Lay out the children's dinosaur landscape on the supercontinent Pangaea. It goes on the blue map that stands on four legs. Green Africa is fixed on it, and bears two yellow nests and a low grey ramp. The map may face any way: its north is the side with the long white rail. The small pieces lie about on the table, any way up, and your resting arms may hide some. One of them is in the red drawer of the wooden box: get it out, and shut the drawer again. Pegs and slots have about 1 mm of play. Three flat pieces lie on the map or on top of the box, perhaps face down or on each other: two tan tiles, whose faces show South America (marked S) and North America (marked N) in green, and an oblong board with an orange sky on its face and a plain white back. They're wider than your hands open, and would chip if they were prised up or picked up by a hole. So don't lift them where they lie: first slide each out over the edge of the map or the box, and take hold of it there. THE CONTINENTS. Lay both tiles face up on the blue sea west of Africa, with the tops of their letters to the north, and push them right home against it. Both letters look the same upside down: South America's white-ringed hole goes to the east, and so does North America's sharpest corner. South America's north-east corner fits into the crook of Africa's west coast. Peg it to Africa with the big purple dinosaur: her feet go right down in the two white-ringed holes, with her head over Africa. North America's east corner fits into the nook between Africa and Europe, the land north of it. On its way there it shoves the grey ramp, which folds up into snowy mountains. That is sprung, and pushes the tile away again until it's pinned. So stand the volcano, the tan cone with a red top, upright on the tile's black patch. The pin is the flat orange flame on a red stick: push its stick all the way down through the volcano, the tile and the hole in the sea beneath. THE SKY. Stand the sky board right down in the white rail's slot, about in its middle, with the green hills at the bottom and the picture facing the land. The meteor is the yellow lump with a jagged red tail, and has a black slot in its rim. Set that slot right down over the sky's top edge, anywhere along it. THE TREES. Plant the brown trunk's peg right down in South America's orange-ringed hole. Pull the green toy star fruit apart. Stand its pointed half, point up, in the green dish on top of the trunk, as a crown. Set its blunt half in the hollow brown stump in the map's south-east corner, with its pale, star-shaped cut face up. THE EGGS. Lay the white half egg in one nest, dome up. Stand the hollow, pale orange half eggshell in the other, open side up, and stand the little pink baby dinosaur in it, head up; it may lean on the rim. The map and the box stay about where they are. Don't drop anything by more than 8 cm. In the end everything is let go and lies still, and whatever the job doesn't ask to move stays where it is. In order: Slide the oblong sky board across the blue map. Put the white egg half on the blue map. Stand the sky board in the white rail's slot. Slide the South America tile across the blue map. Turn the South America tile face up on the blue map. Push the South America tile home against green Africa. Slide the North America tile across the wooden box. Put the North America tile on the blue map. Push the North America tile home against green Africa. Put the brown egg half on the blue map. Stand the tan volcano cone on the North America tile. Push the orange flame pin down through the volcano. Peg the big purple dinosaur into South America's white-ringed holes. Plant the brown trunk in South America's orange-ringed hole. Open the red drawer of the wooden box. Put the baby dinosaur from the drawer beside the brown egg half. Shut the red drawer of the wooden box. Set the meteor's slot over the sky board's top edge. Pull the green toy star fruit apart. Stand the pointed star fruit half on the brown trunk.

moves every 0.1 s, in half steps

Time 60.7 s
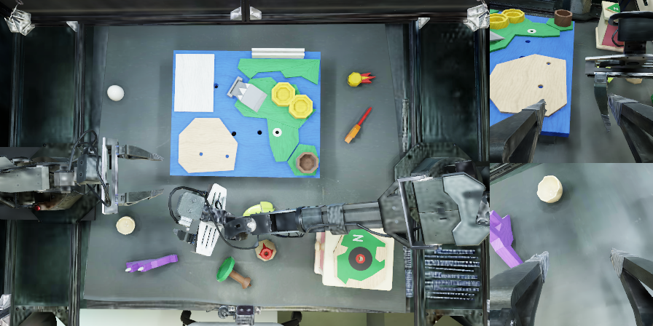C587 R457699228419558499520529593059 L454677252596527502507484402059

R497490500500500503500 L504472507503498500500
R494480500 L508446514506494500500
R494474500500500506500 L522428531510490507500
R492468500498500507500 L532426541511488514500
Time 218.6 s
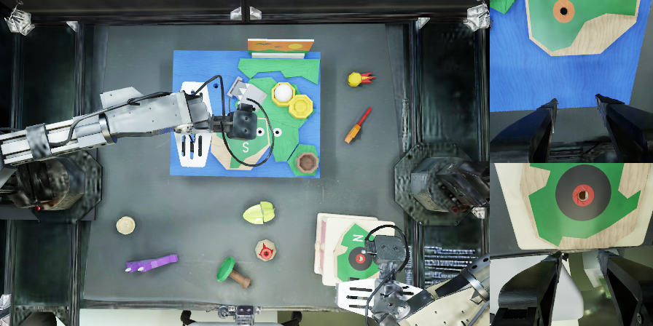C587 R558682195499600495600501492033 L471676274498600500500500400035

R508506506 L493496496
R507504504 L496498496
R504502501 L497500497
L497502497
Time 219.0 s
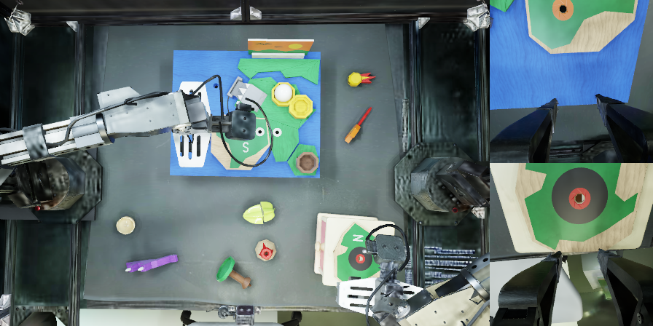C587 R559683195500600496600500492033 L471675274498600500500500400035

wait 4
R501504499
R503512497
R501512496501500499500
R501514496
R503518497
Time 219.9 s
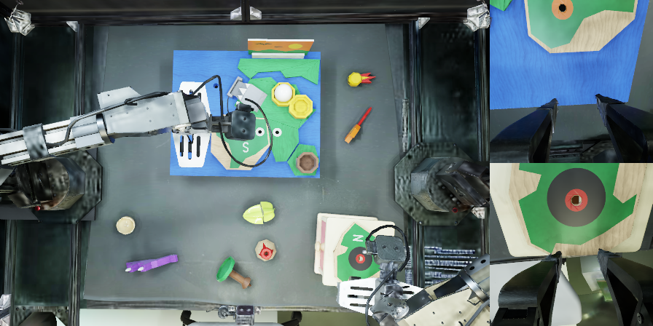C587 R559685195500600496600499493033 L471675274497600500500500400035

R501514496
R500514497
R499516499
R499516501
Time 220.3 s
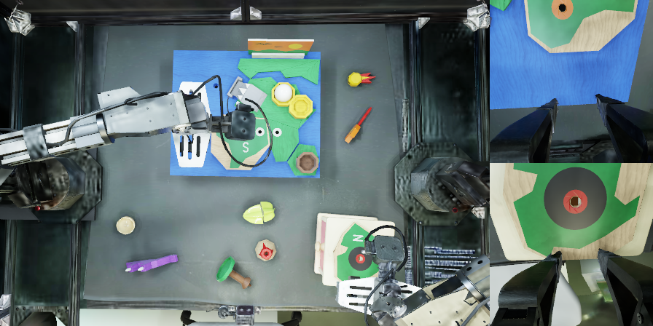C587 R560687194500600496600499493033 L471676274497600500500500400035

R499516501
R500500500
hold
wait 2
R499496493
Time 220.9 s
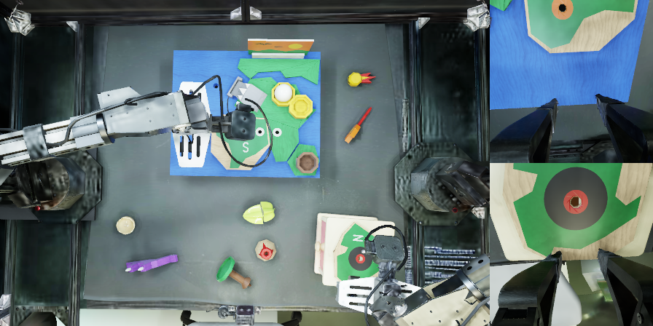C587 R560687194500600496600500493033 L471676274497600500500500400035

R500490489
R498492469
R494492453
R489492449
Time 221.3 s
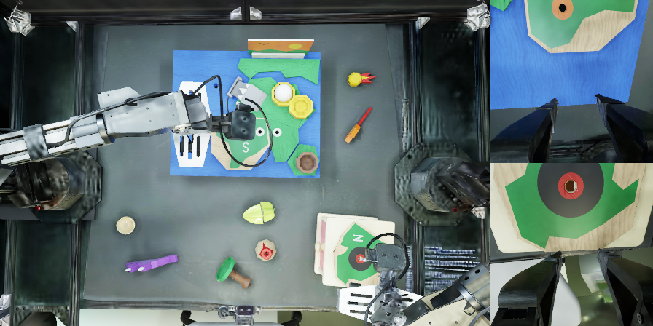C587 R560687190501600498600498492033 L471676274497600500500500400035

R491494456
R491492467
R492500483
R492504491
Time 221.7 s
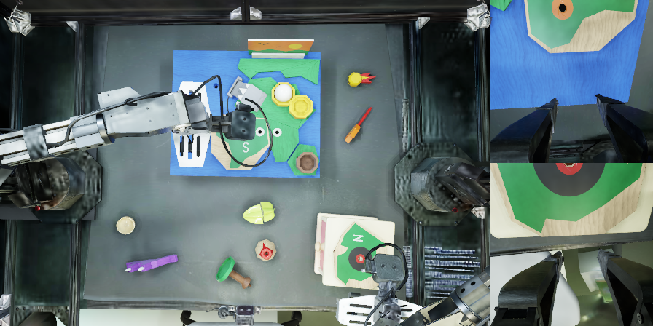C587 R560687186502600498600498493033 L471676274497600500500500400035

R492508494
R494506500
R497504506
R498502510
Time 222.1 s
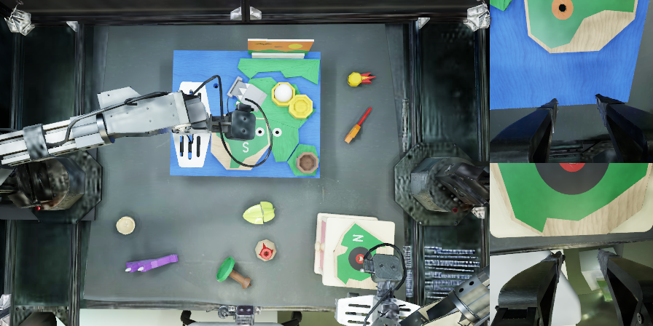C587 R560689186501600497600499493033 L471676274497600500500500400035

R497498511
R496496513
R494496514
R494496508
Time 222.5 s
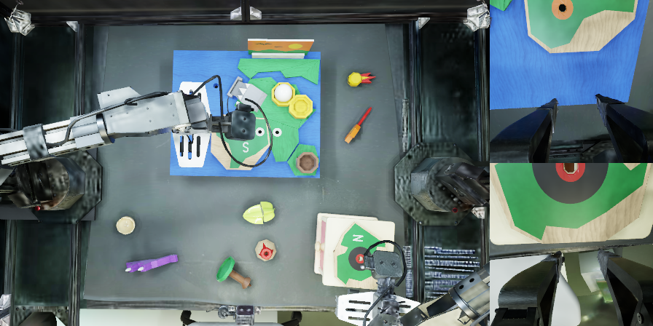C587 R560689187501600497600499492033 L471676274497600500500500400035

R494494506
R494496503
R494496503
R494496503
R496496504
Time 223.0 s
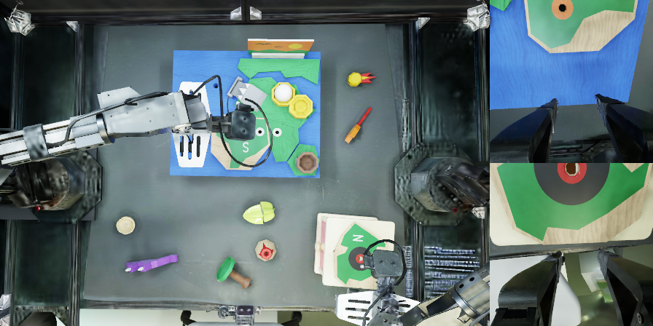C587 R560689188501600497600499493033 L471676274497600500500500400035

R497496503
R497496503
hold
hold
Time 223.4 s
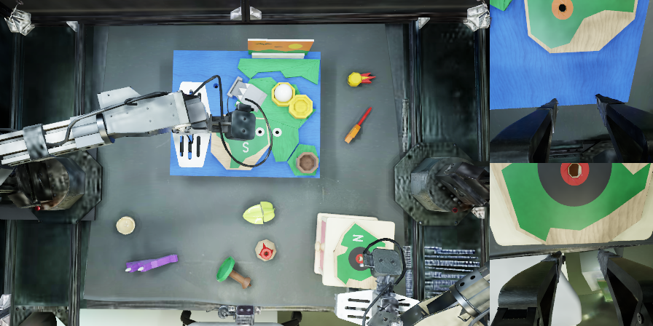C587 R559688188501600497600499493033 L471676274497600500500500400035

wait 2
R501502504
R500502508
R500502511
R500502514
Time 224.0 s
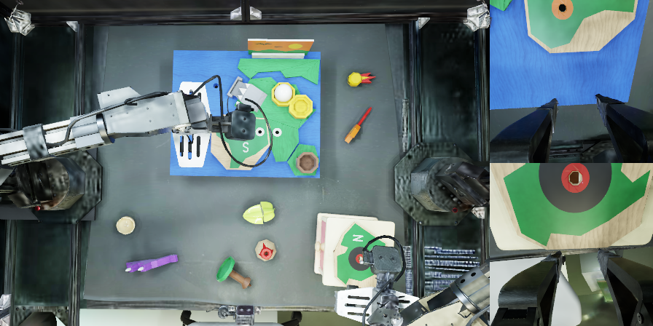C587 R559689190500600497600499493033 L471676274497600500500500400035

R503502514
R500500514
R501502516
R501504518
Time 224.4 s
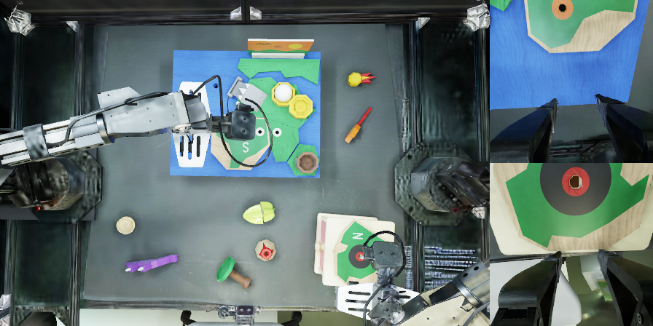C587 R559688192500600496600500493033 L471676274497600500500500400035

R501504518
R500504517
R500504517
R500504517
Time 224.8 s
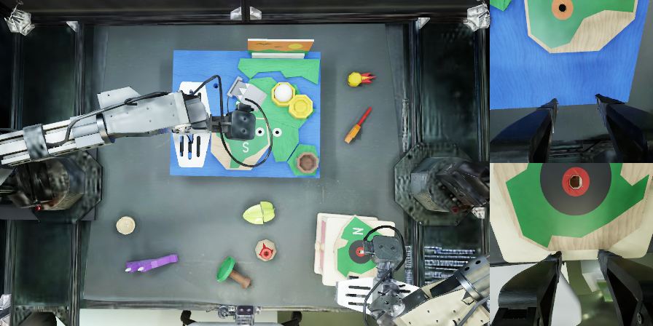C587 R559688194500600496600500493033 L471676274497600500500500400035

R500504520
R500504520
R500504514
R500504514
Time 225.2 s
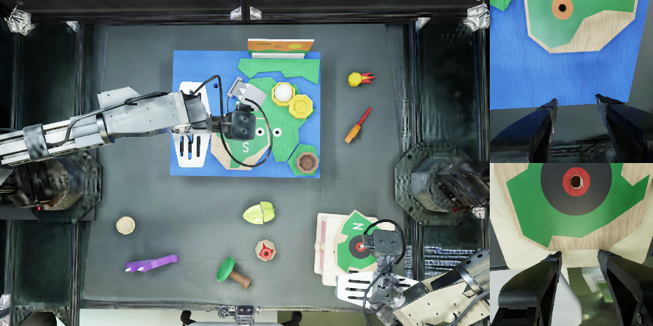C587 R559688197500600496600500493033 L471676274497600500500500400035

R501504516
R501504516
R501504516
R500504517
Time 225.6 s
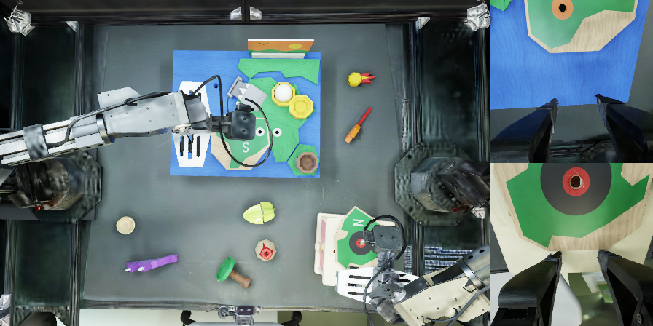C587 R560688199500600496600500493033 L471676274497600500500500400035

R500504514
R500502514
R501500516
R501500516
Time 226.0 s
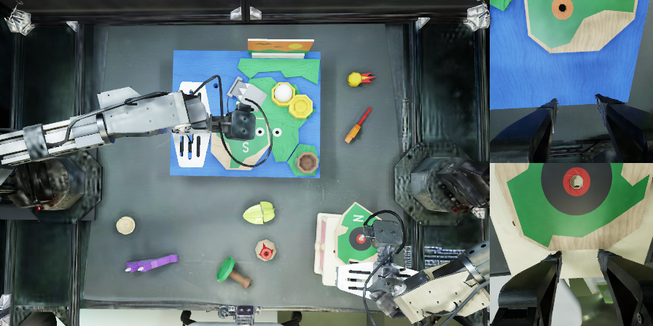C587 R559688201500600496600500493033 L471676274497600500500500400035

R501502510
R501502504
hold
hold
R500478489 L499498499
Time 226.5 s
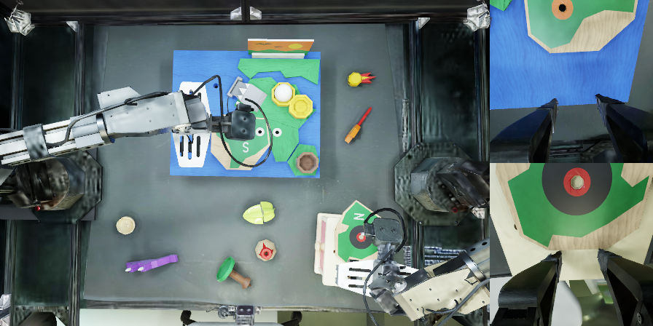C587 R559688202500600496600500492033 L471676274497600500500500400035

R497452477 L497496500
R492426472 L497494500
R492414472 L496494499
R493408476 L496494499
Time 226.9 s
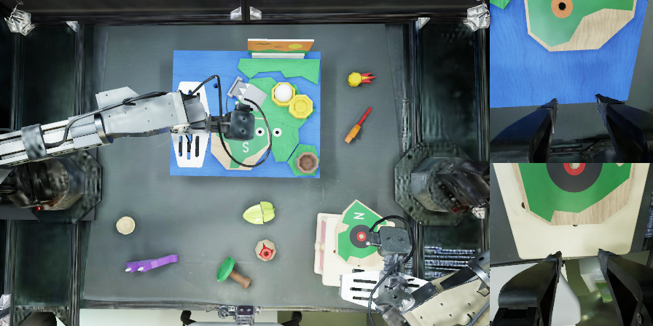C587 R559679200502600497600498493033 L470675274497600500500500400035

R493434482 L499496499
R472452500496504513500 L497496500501500499500
R447460518498506521500 L496496499
R435458525500508525500 L496498499
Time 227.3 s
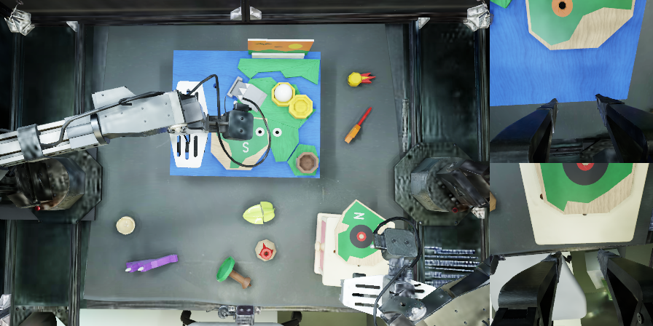C587 R555670201496600498599504490033 L470674274498600500500500400035

R427468534501508527500 L496498499
R425478537502508528500 L496498499
R419484543504508530500 L496498499500500500500
R444488529501506521500 L496500499
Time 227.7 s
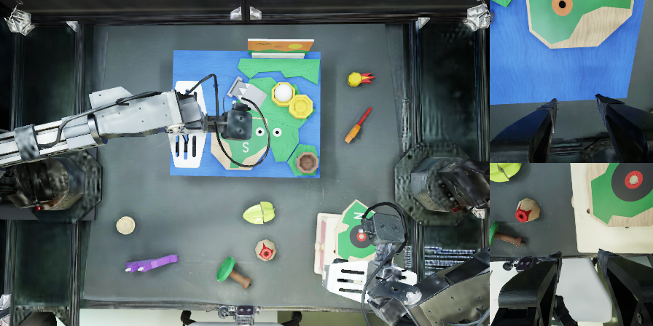C587 R543668208481598501597519486033 L470673274499600501500501400035

R446490533503504520500 L496500499
R443494542505504523500 L496500499
R436496554507506527500 L496500499501500499500
R453496538505504520500 L496500499
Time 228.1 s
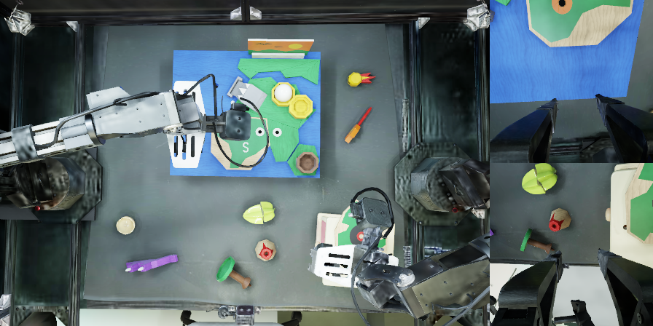C587 R534667215469595504593531483033 L469673274499600501500501400035

R456496540507502518500 L496498499
R450498549510500521500 L497498497
R440496561511502526500 L497498497
R457496545508502520500 L497500497
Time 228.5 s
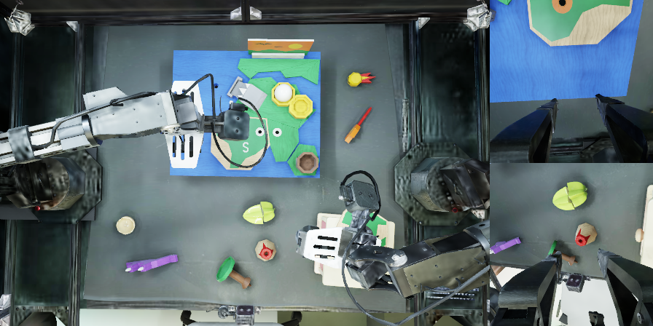C587 R526667224458590509589543483033 L469672274500600501500501400035

R460494545510500519500 L494500497
R455492552512498521500 L494498497
R447492566515498524500 L494498497
R463492548510498519500 L497498497
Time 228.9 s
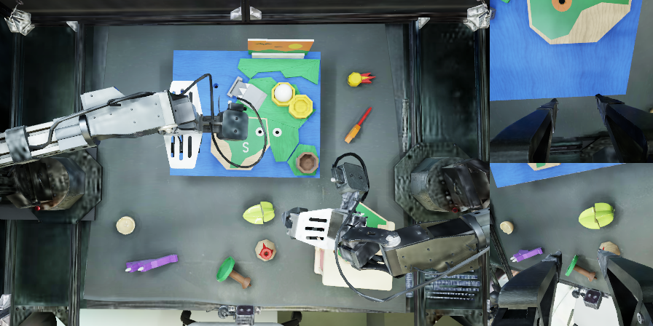C587 R519666232449585514584553486033 L469672274500600501500501400035

R465492550512496519505 L497498497500500500500
R461490557515494521505 L497498497
R457490570518494524500 L497498497
R459488576521494524500 L494498497499500499500
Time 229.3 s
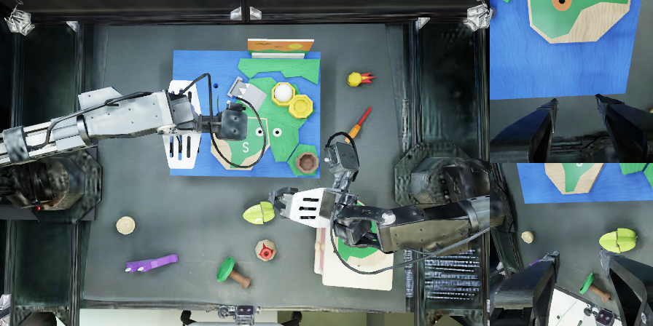C587 R512665244438576521576564494038 L468671274501600501500501400035

R461486574522490526500 L493498496
R465486565522490523500 L494496497
R469486569525486523500 L494496497501500499500
R471486570528482523500 L493494498
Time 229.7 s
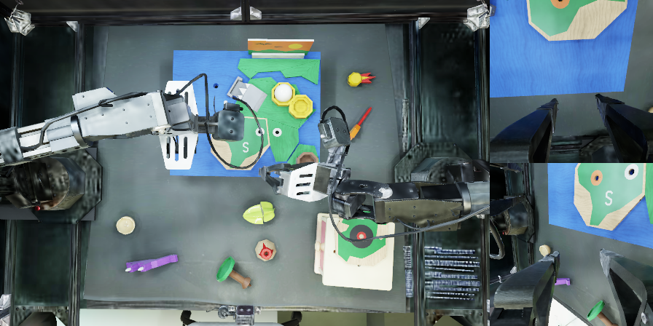C587 R507664257427564526567574507038 L467670273502600501500501400035

R480488553521486519500 L494498500
R484492549521484516500 L494498497
R487492546524480516500 L492498497500500500500
R490492541521482513500 L494498497
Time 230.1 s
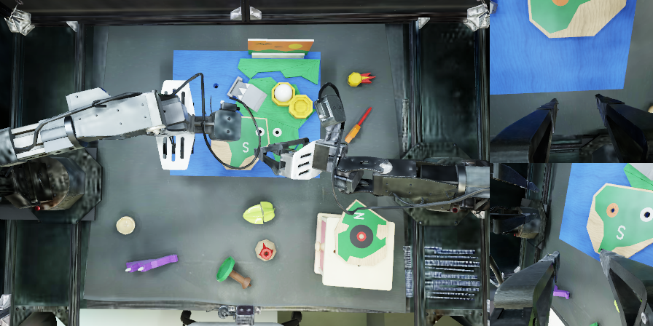C587 R505663266420553526559578523038 L466669273503600502500502400035

R494496534521480510506 L494498497
R497498525520478509506 L494498497501500499500
R498502524518480507500 L494498497
R498500518514486506500 L496500499
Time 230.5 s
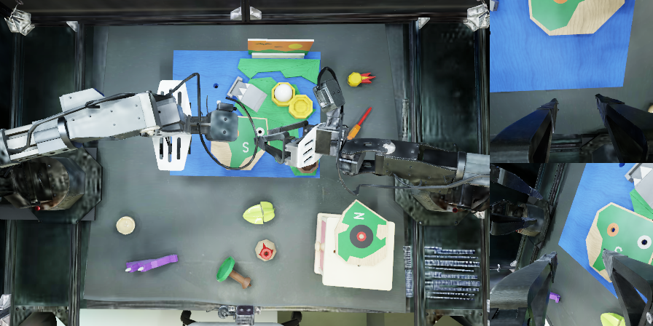C587 R505663272415547523552577537043 L466668273504600502500502400035

R501502510510486504500 L497500497
R503508506510484504500 L497500497
R504508507511484503500 L496500499500500500500
R504508510510484502500 L496500499
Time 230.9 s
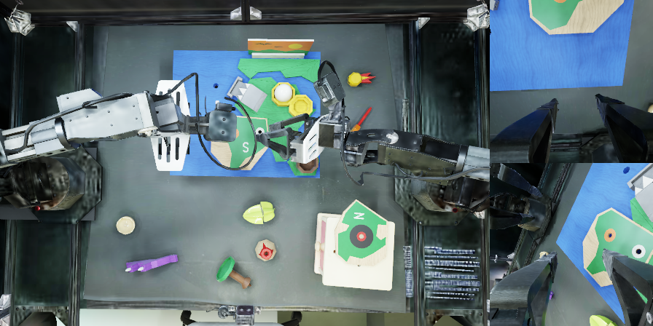C587 R506664274412544518547575546043 L465667273504600502500502400035

R504508507510484502500 L494500497
R503506506507488502500
R500506500503492500500
R497504497 L499504499
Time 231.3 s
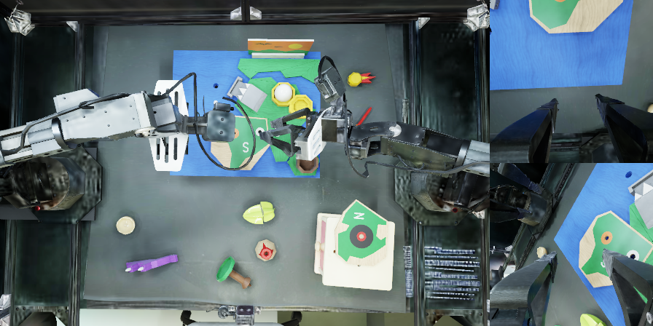C587 R506664275411543515544573552043 L465667273504600502500503400035

R497504497 L499504499
R496504499 L499504499
R496504499
R496502499
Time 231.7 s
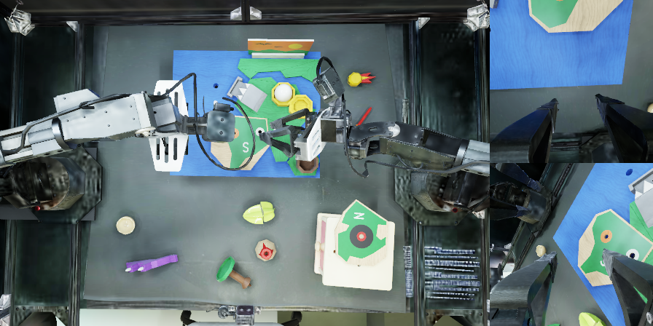C587 R506665274411543514544573552043 L465667273504600502500502400035

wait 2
R497496500
R497496500
hold
R513512502507486502500 L499500499499500499500
R524524505513470502500 L496494499
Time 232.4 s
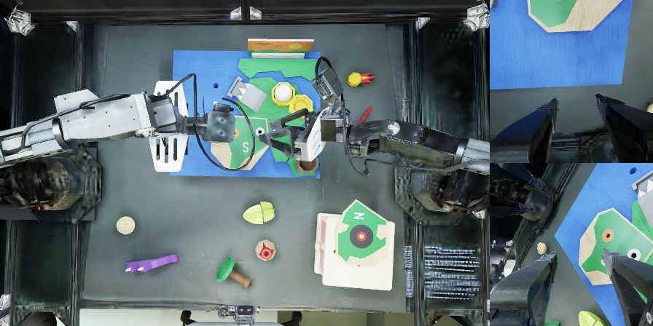C587 R507666274410542510540573556043 L464667273504600502500502400035

R542542503513462499505 L493492498500500497500
R554552495511458494505 L492486500
R564554480507456493505 L492484500503500494500
R571556473503454492500 L492484500502500493500
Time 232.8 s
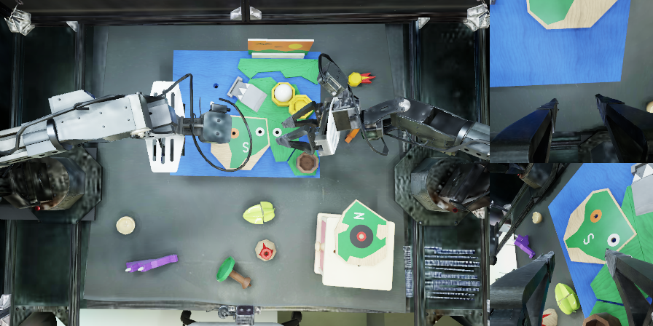C587 R514672274410543493527569567048 L463666272504600502500502400035

R550540479499470493500 L494488500
R554534475494472494500 L494490500
R561536465493468493500 L494490500
R557532472492474494500 L496490501
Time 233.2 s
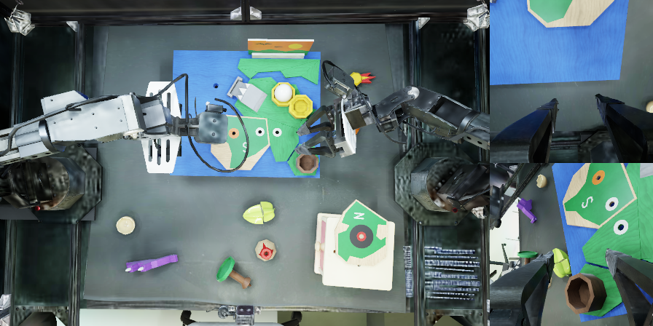C587 R524678269415546472515570570049 L462665272506600503500503400035

R561528471489474494500 L494490500
R568528464486472494500 L494490500
R563524467487474496500 L494490500501500496500
R566520464485474496500 L496490499
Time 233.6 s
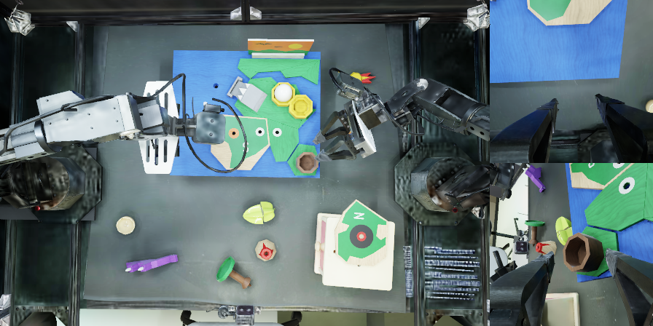C587 R533681265421546458507573568049 L462665272506600503500503400035

R571516458479474495500 L494490500
R564512463480478497500 L496490501
R566508461477478497500 L494490500
R573504457473476495500 L494490500501498496500
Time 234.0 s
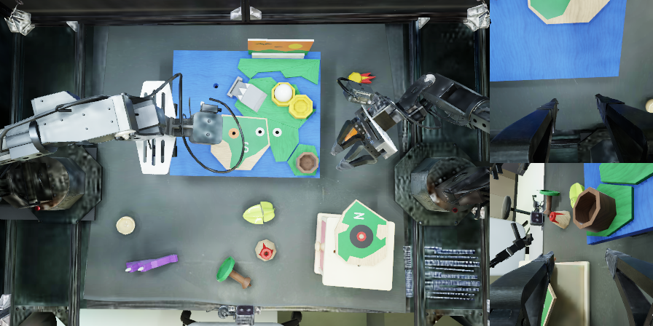C587 R546683259431541441498581558049 L461664272507600503500503400035

R561502463475480497500 L494490500
R563494464472482500500 L494492500
R571490458467480498500 L494490500
R554492467475486500500 L497492500
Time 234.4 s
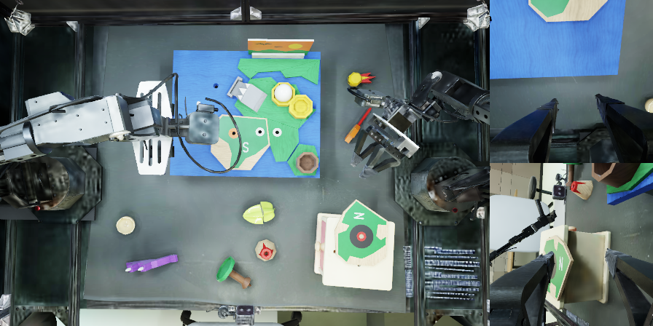C587 R557682254439532428494589544049 L460663271508600503500503400035

R553488468469488500500 L494492500
R557484464463486500500 L494492500501500496500
R556488468456488498500 L494490500
R544496471453492495500 L494488500
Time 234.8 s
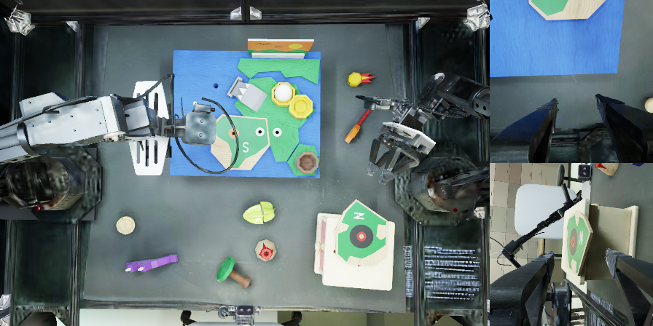C587 R565680250444519419492596528049 L459662271509600504500503400035

R523518472453498489500 L494488500
R506532472458500485500 L493490498501500496500
R500526477470500490500 L494492500
R495520472483500494500 L497492500
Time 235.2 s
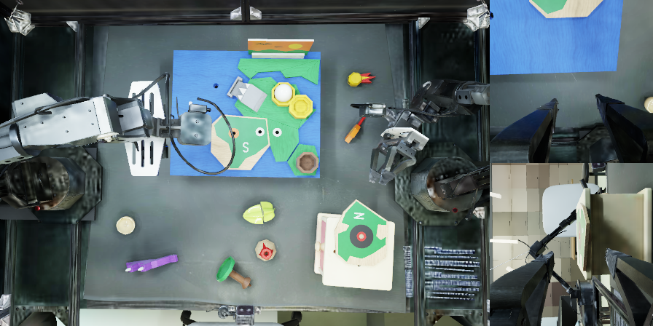C587 R567684248445504417499600505049 L458661271510599504500504400035

R492516469492500497500 L499494501
R492514466493500498500 L499496501
R493510470493500498500 L499496501
R495508472493500498500 L497494500
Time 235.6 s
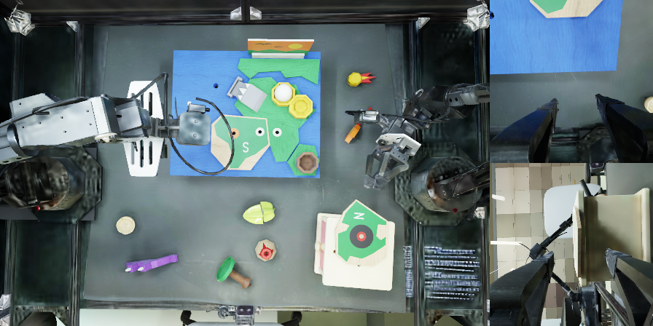C587 R565687245445502417501600502049 L458661271511599504501504400035

R496506473 L500496500
R498506475 L500496500
R498506475 L499498499
R499504476
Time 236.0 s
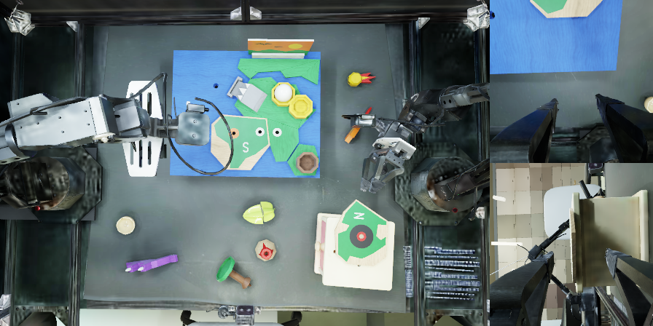C587 R563689243444501417501600501049 L458660271511599504501504400035

R502500479
R504496482
R504496485
R504494485
